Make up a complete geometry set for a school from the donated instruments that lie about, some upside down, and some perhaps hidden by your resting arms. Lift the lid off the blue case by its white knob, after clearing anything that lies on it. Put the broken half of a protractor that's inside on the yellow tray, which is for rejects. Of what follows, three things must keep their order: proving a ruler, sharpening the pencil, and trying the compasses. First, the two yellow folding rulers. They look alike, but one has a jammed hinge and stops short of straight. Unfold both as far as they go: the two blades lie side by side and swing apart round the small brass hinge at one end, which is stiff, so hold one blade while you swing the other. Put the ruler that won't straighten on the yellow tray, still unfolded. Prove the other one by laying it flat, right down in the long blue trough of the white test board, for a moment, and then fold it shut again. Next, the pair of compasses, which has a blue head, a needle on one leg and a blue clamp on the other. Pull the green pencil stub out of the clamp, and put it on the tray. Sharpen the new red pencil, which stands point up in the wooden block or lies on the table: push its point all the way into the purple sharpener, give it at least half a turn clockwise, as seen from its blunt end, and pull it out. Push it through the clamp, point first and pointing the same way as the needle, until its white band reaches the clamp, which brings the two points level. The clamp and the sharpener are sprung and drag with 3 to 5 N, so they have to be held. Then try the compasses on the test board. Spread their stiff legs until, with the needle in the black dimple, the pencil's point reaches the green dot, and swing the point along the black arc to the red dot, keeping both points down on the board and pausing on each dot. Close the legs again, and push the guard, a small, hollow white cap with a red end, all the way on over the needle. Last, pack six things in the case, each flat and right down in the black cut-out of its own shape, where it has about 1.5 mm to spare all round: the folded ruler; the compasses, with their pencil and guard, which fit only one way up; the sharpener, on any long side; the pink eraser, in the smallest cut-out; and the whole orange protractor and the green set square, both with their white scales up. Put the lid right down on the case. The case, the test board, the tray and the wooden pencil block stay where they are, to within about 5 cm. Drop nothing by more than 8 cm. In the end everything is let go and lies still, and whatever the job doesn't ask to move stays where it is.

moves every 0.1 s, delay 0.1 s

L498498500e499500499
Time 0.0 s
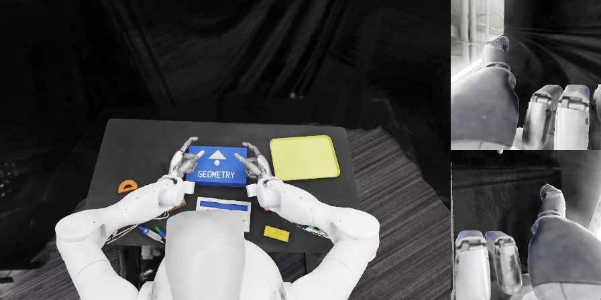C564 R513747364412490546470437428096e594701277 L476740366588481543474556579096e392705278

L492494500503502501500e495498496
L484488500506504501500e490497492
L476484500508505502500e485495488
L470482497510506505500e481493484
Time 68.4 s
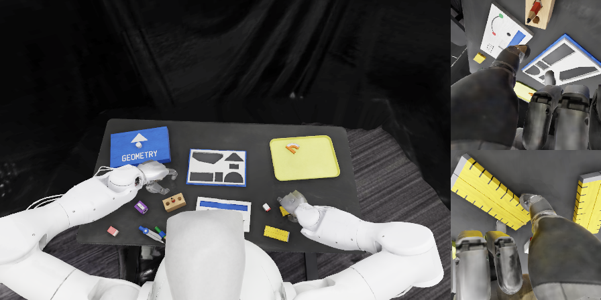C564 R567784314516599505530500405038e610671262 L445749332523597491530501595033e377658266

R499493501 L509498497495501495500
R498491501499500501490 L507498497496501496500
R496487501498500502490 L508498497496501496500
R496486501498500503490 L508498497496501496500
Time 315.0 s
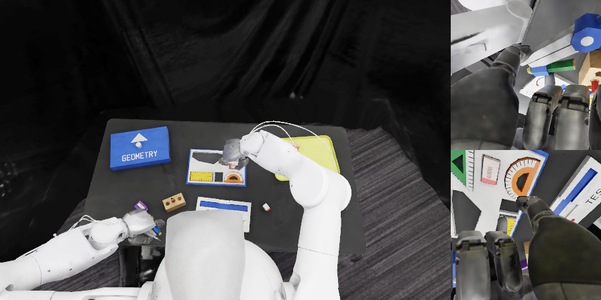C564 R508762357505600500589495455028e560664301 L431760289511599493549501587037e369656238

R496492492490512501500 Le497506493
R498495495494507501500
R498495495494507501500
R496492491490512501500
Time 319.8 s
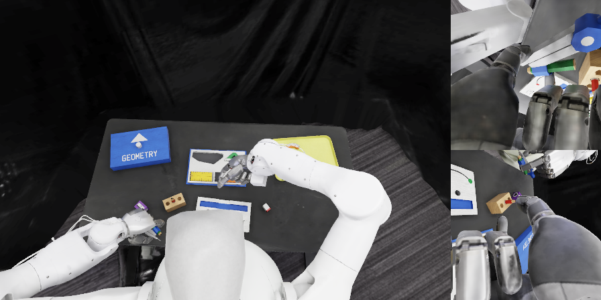C564 R495736327435543437496416447028e580656291 L432760289511599493549501587037e367660232

R499498498497503500500
R499498498498503500500e496491499 Le499503495
R499498498498503500500e495489500 Le499504495
R499498498498503500500
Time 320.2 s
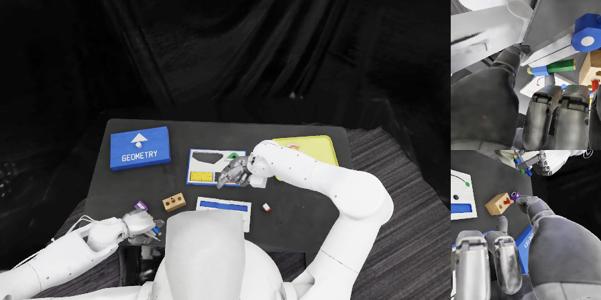C564 R495735326432540439493413450028e580654291 L432760289511599493549501587037e367661231

hold
hold
hold
hold
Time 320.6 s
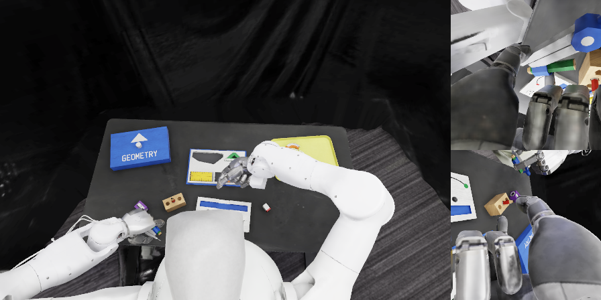C564 R494734326431539440493413452028e580653291 L432759289511599493549501587037e367661231

hold
hold
L501499501501500499500e500500499
L504499503502500498500e499504498
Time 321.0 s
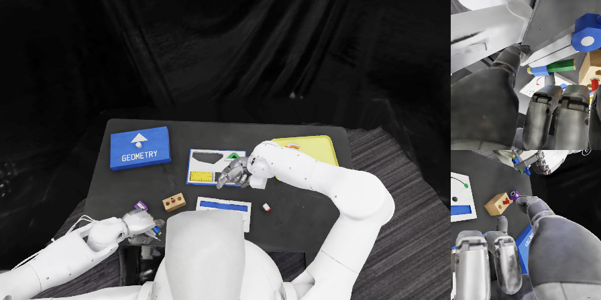C564 R494734326431539440492413452028e580653291 L432759289511599493549500587037e367662231

L508498507503500496500e498510498
L512497511505500494500e497515498
L517496514506500493500e497519498
L522494517507501492500e498523501
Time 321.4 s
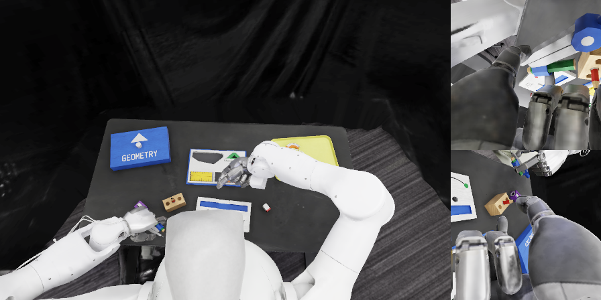C564 R494734326431539440492413452028e580653291 L436759292518598499549492587036e366666230

L526492519509503490500e498526504
L531491519510504490500e500527508
L536488519510506490500e501527514
L540486518511509490500e503526520
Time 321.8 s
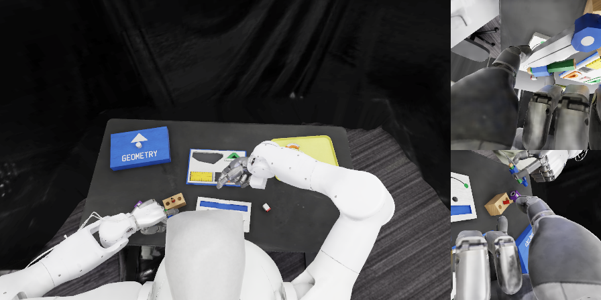C564 R494734326431539440492413452028e580653291 L448755300532594511551473582036e366677233

L543485516511511491500e505523525
L543484514511512493500e507517531
L543482512513514494500e509510534
L541482509513515496500e511505537
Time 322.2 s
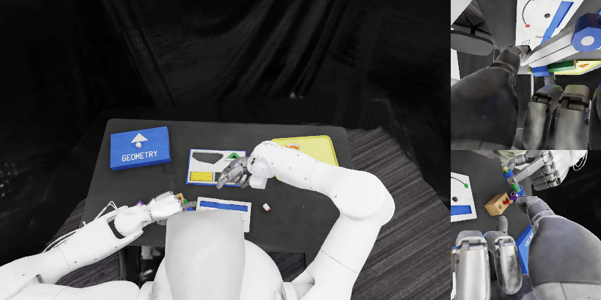C564 R494734326431539440492413452028e580653291 L466749307545587520559454566036e368686245

L537485505512516499500e512498537
L531487503513516501500e514491536
L526490502513516503500e514485534
L520493503512515505500e515481532
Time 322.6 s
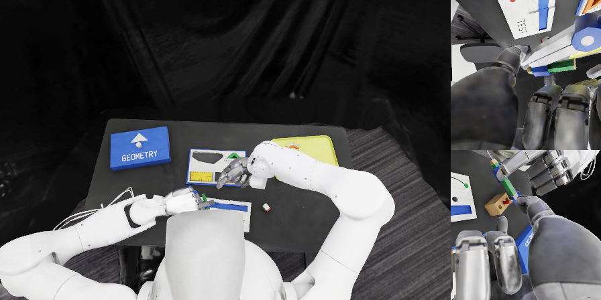C564 R494734326431539440492413452028e580653291 L480744310550583524573444540036e373684260

L513495503511514506500e515477527
L507497504511512506500e514476522
L503498505510510507500e513476517
L500499505508508506500e511478513
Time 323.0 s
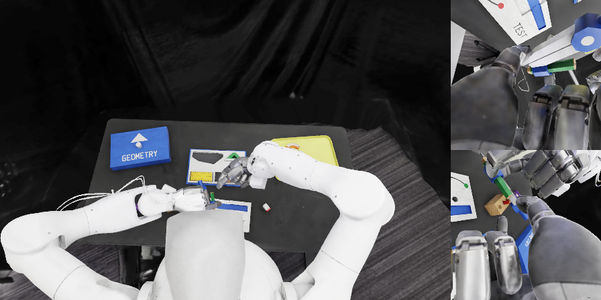C564 R494734326431539440492413452028e580653291 L485742311547584528584448516036e378675271

L498499505507507505500e509481509
L498499505505505504500e507486506
L499499502503503503500e504492503
Le501497501
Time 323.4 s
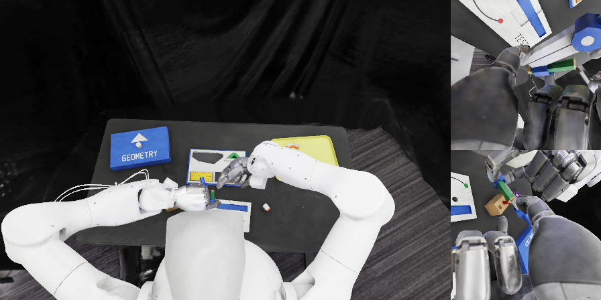C564 R494734326431539440492413452028e580653291 L484742313543584531588453504036e382668275

hold
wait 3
R498502498500500500493
R495503495500500501493
R494503494
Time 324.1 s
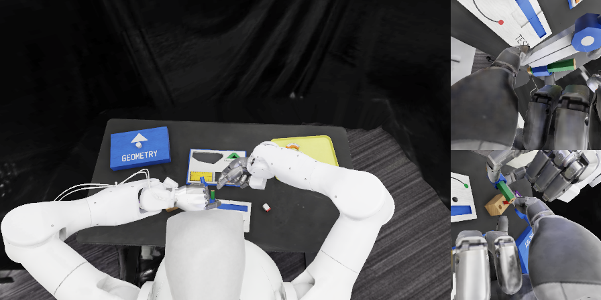C564 R494735325430539440493413452022e580653291 L484742313543585532589454503036e382667276

R495503496
R496503496e494495502
R498502497e494494501
R497501498
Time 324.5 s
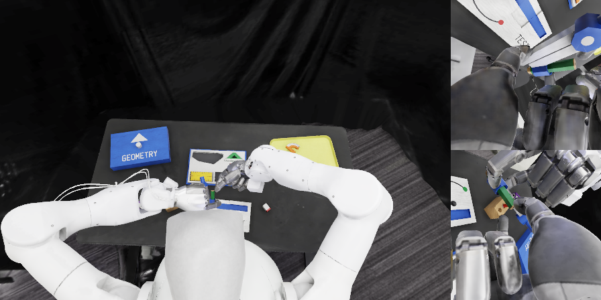C564 R492736323430539440493413452021e578653291 L484742313543585532589454503036e382667276

R496501497
R497501497
R497502497
R497502497
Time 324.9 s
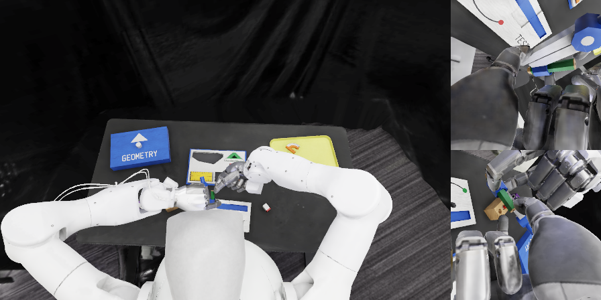C564 R491737322430539440493413452021e578652291 L484742313543585532589454503036e382667276

R497501498500501501500
R498501498
R498501498
R498502498
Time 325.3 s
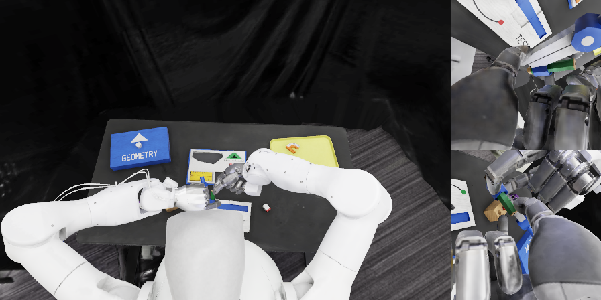C564 R490737321429538441493413452021e578653292 L484742313543585532589454503036e382667276

R497502497
R498501498e496497501
R498500499500500500493
R497500499500500500493
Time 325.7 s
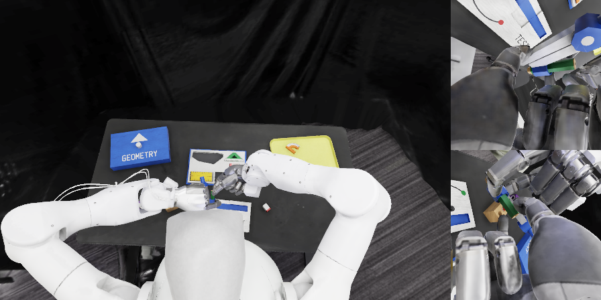C564 R489738320429538441493413452019e577652292 L484742313543585532589454503036e382667276

R497501499
R497501499
R497501499
R498501499500499500492
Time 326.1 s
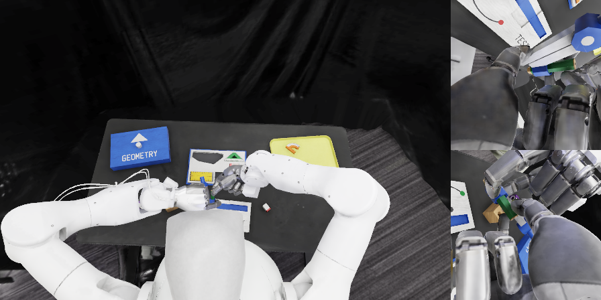C564 R488738320429538441493413452014e576652292 L484742313543585532589454503036e382667276

R499500500500499500492
hold
hold
hold
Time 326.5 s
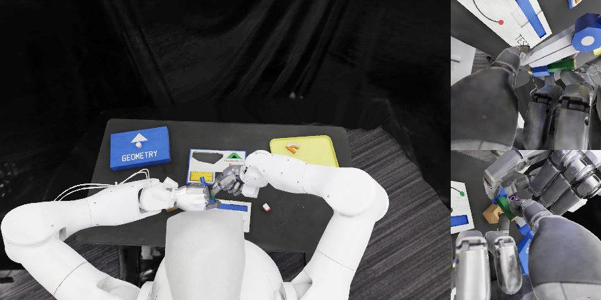C564 R488738320430538440493413452010e576652292 L484742313543585532589454503036e382667276

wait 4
R500498504
R501496507
R501495508
R500496507
R500496506
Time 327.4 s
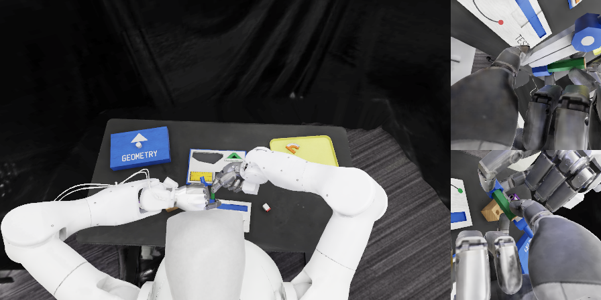C564 R488737322430538440493413452010e575652293 L484742313543585532589454503036e382667276

R500496506
R500497506
R500497505
R500497504
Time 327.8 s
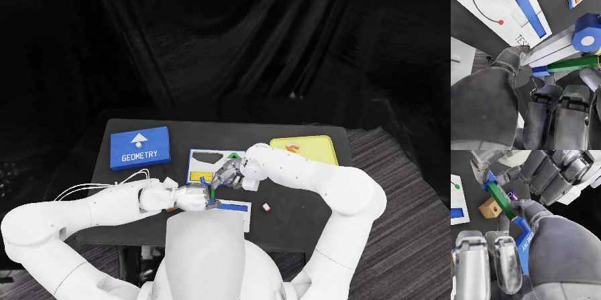C564 R488735325430539440493413452010e574652293 L484742313543585532589454503036e382667276

R500498504
R500498503
R500498503
R500498503
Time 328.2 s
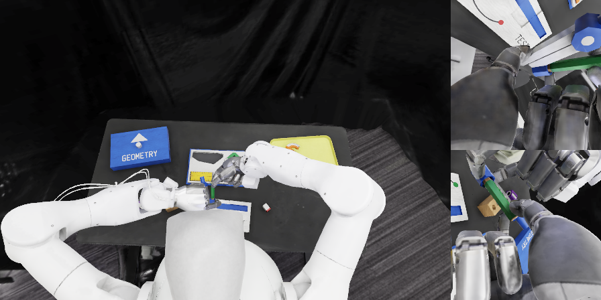C564 R488734327430539440493413452010e574652293 L484742313543585532589454503036e382667276

R500499502
R500499503e495495501
R500498503e494494501
R500497503
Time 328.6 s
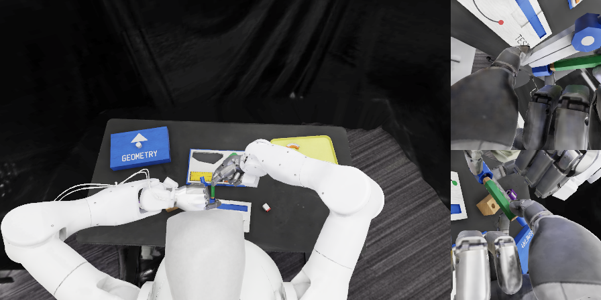C564 R488734328430538440493413452010e573651293 L484742313543585532589454503036e382667276

R500498503
R500498503
R500498502
R500498502
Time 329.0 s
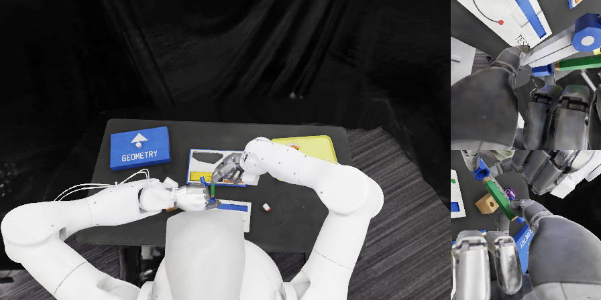C564 R488733329430539440493413452010e572651294 L484742313543585532589454503036e382667276

R500498503
R500499502
hold
hold
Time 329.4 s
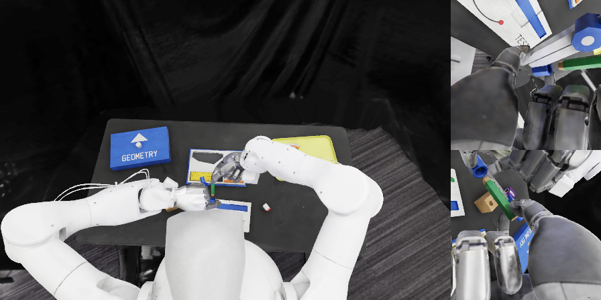C564 R488733330430539440493413452010e572650294 L484742313543585532589454503036e382667275

hold
R501499500 L498501500
R502499500 L497502500
R503499500 L497502501
R503498500 L497502500
R503498500 L497501500
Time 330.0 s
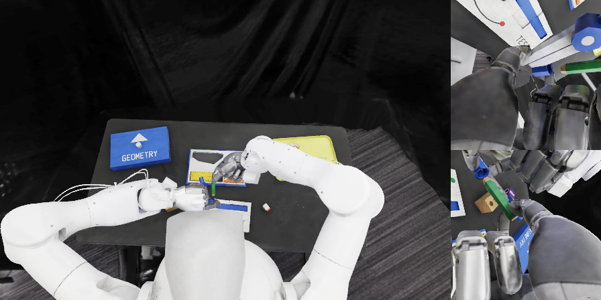C564 R489732330430538440493413452010e572650293 L483743314543585532589454503036e382667275

R504499500 L497501500e502493501
R504499500 L497502500e503492502
R503498500 L498501501
R503498500 L498501501
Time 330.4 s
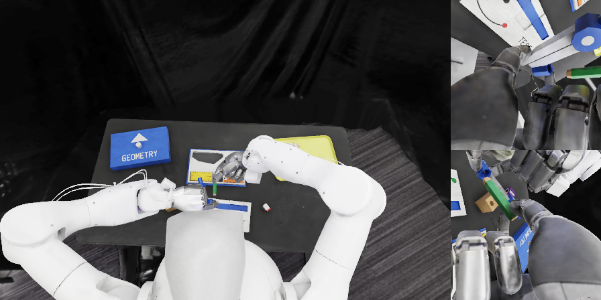C564 R490732330430538440493413452010e573650293 L482743313543585532589454503036e382666275

R502499500
Re497496500
Re496496500
hold
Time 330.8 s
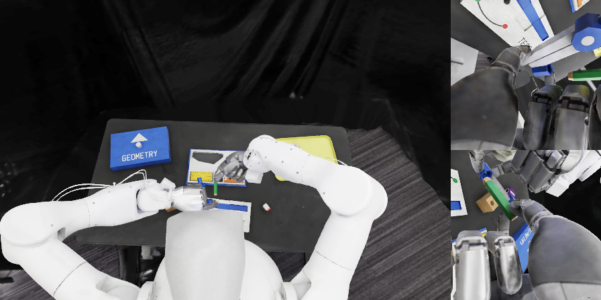C564 R491731330430538440493413452010e573649293 L481744313543585532589454503036e382666275

hold
hold
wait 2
R502502507502502501500e502503500
R508508525508505503500e506511501
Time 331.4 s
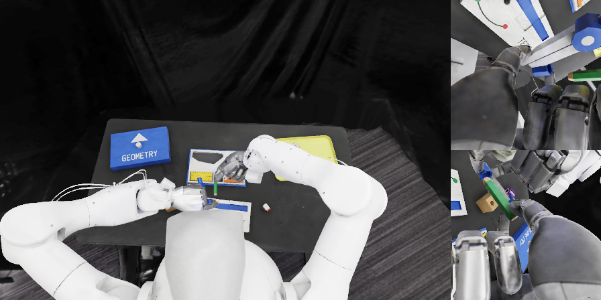C564 R491731330429539441493413451010e573650293 L481744313543585532589454503036e382666275

R519515547515509503500e510520502
R533521563521513503500e515528501
R550527571527514502500e518535499
R567531569530514499500e520538496
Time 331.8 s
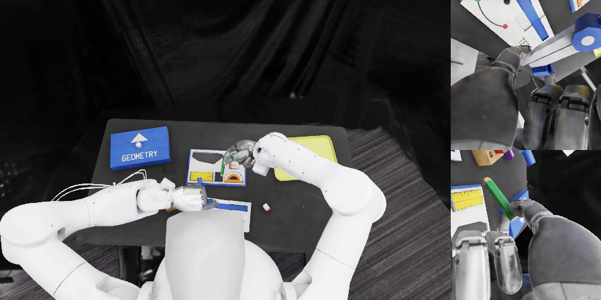C564 R501739354420548464489429431010e578659293 L481744313543585532589454503036e382666275

R581534559530512495500e520540492
R590536545530509491500e520539489
R592536527527506487500e518536486
R586534509522502485500e517530485
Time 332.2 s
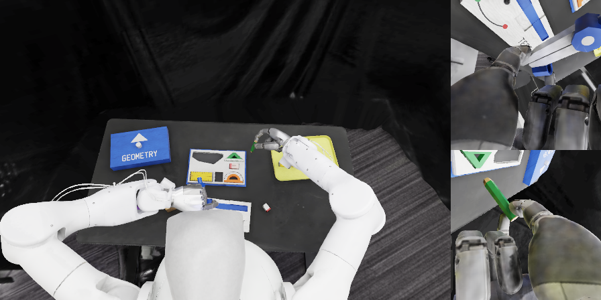C564 R537753379422562503472470409010e586676290 L481744313543585532589454503036e382666275

R574529498518499485500e514525486
R556522492512498488500e510518488
R532513493506499493500e506510493
R511505497502500497500e502503498
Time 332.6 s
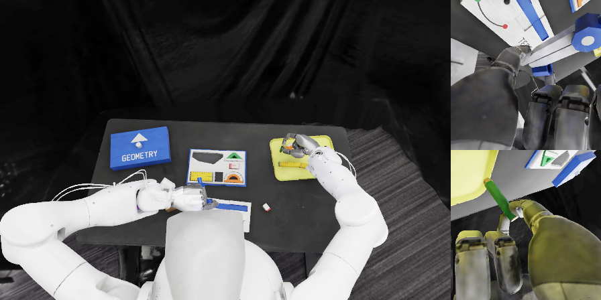C564 R565764379434573519470498405010e592685285 L481744313543585532589454503036e382666275

hold
hold
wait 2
R500503501
R500506501
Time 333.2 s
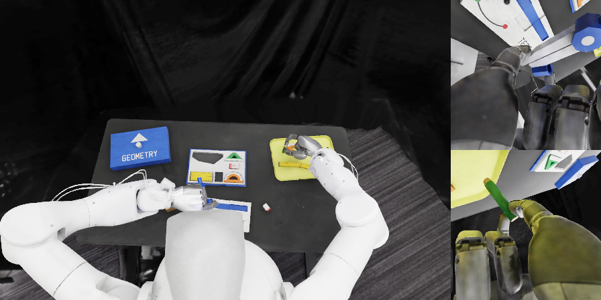C564 R567765379435574520470499405010e592686284 L481744313543585532589454503036e382666275

R499507499
R499507499
R500505500
R500504500
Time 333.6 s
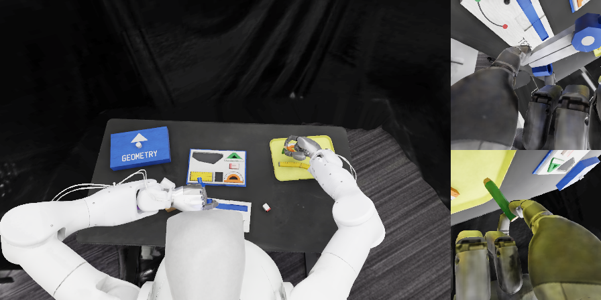C564 R567768379436574520470499405009e591688285 L481744313543585532589454503036e382666275

R499505500
R499505500e500509497
R500504500e501509496
R501504499
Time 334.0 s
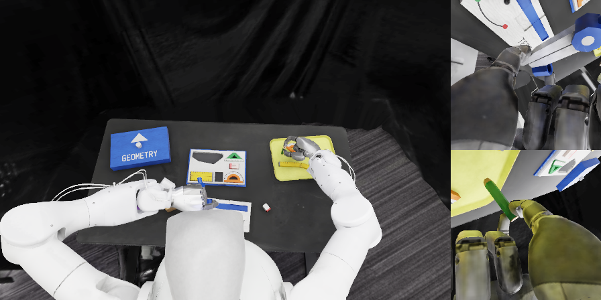C564 R566770379435574520470500405009e590691284 L481744313543585532589454503036e382666275

R500504499
R500504500
R499503500
R499502500
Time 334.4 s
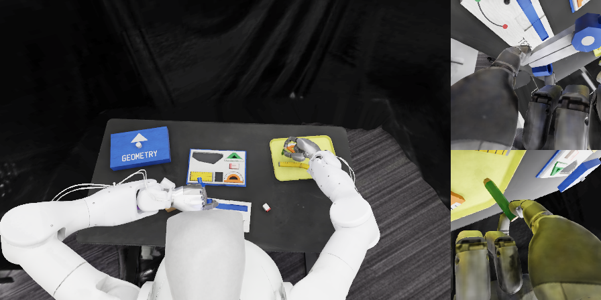C564 R567771379436574520470499405009e590692284 L481744313543585532589454503036e382666275

R500502500
R499503499
R499504499
R500504500e500508497
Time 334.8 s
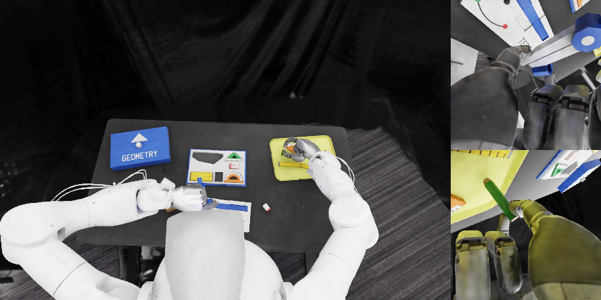C564 R567772379436574520470499405009e590693284 L481744313543585532589454503036e382666275

R500503500e500509497
R501503499
R500502500
hold
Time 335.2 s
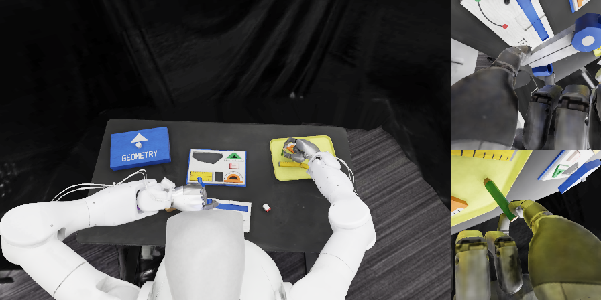C564 R567773379435574520470499405009e589695283 L481744313543585532589454503036e382666275

hold
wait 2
R499501499500499500508
R499500499500499500508
R500500500500500500505
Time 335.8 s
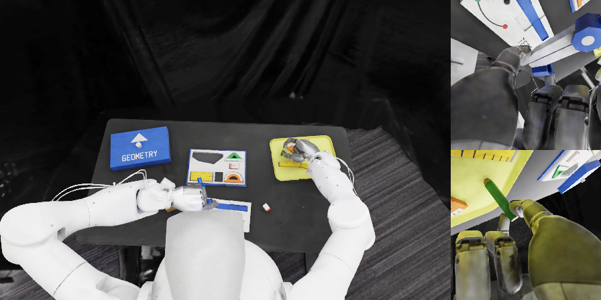C564 R566773379435574519471499404011e589696284 L481744313543585532589454503036e382666275

hold
hold
hold
R500497500500500500508
R500494500500500500508
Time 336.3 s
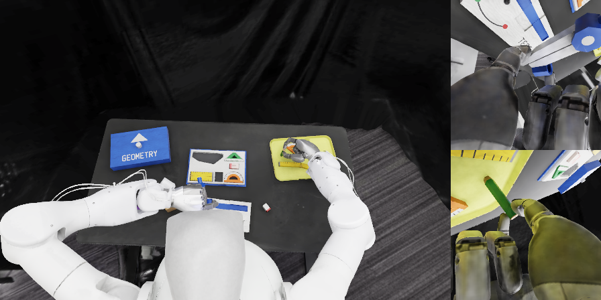C564 R566773379435574519470499404015e589695283 L481744313543585532589454503036e382666275

R501490500
R501487500
R501486501
R501486500
